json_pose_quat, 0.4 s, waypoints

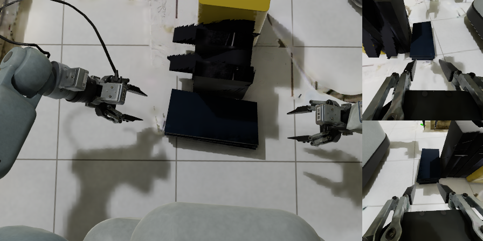R 318 -204 138, -4 73 -68, 100 6 0, 56. L 337 145 138, -6 -73 -68, -100 9 0, 57. Camera 99 36 1434, 16 1 -99, 7 -100 0
{"right": {"position": [0.318, -0.204, 0.138], "rotation": [0.289, -0.628, -0.668, -0.276], "gripper": 0.056}, "left": {"position": [0.337, 0.145, 0.138], "rotation": [0.294, 0.618, -0.677, 0.271], "gripper": 0.057}}

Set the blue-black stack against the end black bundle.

{"done": true}
